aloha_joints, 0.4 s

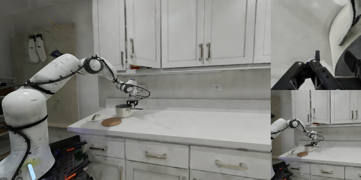R joints 11 40 3 -86 16 138 -59, 735 226 88, 16 27 -95, -87 50 0, 46. Camera 153 -599 350, 61 79 -5, 79 -61 -2
[0.200, 0.693, 0.057, -1.507, 0.286, 2.405, -1.026, 0.53]

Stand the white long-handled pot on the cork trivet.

[0.200, 0.692, 0.057, -1.509, 0.286, 2.405, -1.026, 0.07]
